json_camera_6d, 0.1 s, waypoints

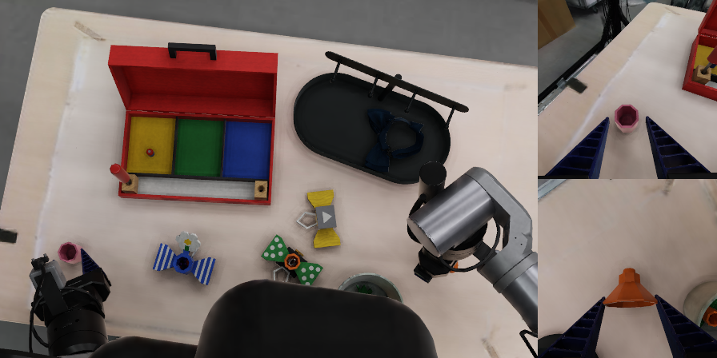R 299 132 1153, 23 35 91, -61 78 -15, 66. L -346 138 1158, -31 -63 71, 92 -37 7, 50. Camera 1222, 0 -18 -98
{"right": {"position": [0.299, 0.132, 1.153], "rotation": [0.761, 0.517, -0.391, -0.607, 0.781, -0.148], "gripper": 0.066}, "left": {"position": [-0.346, 0.138, 1.158], "rotation": [-0.218, -0.677, -0.703, 0.924, -0.374, 0.073], "gripper": 0.050}}

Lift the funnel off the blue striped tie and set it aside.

{"right": {"position": [0.303, 0.135, 1.169], "rotation": [0.758, 0.513, -0.402, -0.606, 0.782, -0.146], "gripper": 0.025}, "left": {"position": [-0.346, 0.138, 1.158], "rotation": [-0.222, -0.683, -0.696, 0.926, -0.370, 0.069], "gripper": 0.050}}
